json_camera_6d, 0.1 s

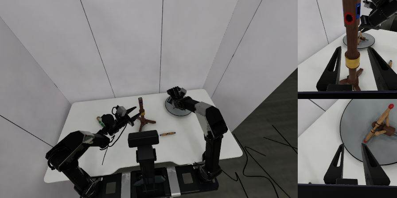R 181 19 896, 4 -6 100, 86 51 -1, 33. L -70 71 741, 76 -51 41, 65 56 -50, 48. Camera 809, -3 -66 -75
{"right": {"position": [0.181, 0.019, 0.896], "rotation": [0.505, -0.860, -0.074, 0.862, 0.507, -0.006], "gripper": 0.033}, "left": {"position": [-0.070, 0.071, 0.741], "rotation": [-0.027, -0.649, -0.760, 0.653, 0.564, -0.505], "gripper": 0.048}}

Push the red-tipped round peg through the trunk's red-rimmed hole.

{"right": {"position": [0.217, 0.010, 0.896], "rotation": [0.617, -0.784, -0.068, 0.777, 0.621, -0.104], "gripper": 0.032}, "left": {"position": [-0.070, 0.071, 0.741], "rotation": [-0.025, -0.650, -0.760, 0.653, 0.565, -0.505], "gripper": 0.049}}
